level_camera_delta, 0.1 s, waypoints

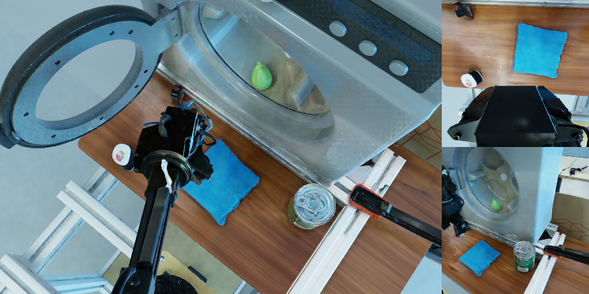R -61 626 151, -9 100 -2, 81 6 -58, 50. Camera 770, 0 96 27, 100 0 0

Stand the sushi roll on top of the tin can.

R469514507511489491500
